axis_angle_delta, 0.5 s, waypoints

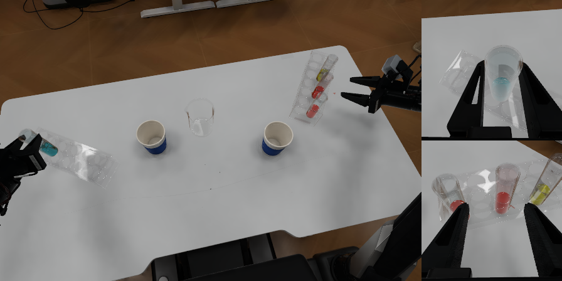R 431 -442 136, 68 60 -42, 67 -74 1, 53. L 411 360 189, 90 -11 -43, -12 -99 0, 29. Camera 91 16 702, 42 -9 -90, -20 -98 0

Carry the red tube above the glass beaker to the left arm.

right position: 1.6 -0.6 -1.3; rotation: 0.08 0.18 0.98 2.7
left position: -1.1 -1.4 -0.4; rotation: 0.14 -0.23 -0.96 1.6; gripper: 0.0
